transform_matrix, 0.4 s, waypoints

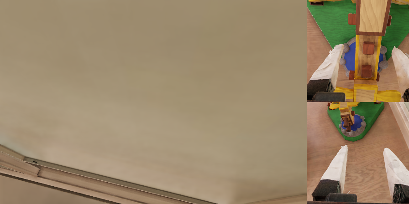R 228 -184 255, 10 89 -44, 96 -20 -18, 46. L 209 107 162, 11 50 -86, 98 -21 0, 60. Camera 521 97 952, -45 -9 -89, -19 98 0
right matrix: 0.252 0.962 0.103 0.228 0.404 -0.201 0.892 -0.184 0.880 -0.183 -0.439 0.255; gripper: 0.046
left matrix: 0.179 0.978 0.107 0.209 0.840 -0.209 0.501 0.107 0.512 0.000 -0.859 0.162; gripper: 0.060

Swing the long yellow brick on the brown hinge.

left matrix: 0.174 0.979 0.102 0.212 0.844 -0.202 0.496 0.120 0.507 0.000 -0.862 0.139; gripper: 0.061
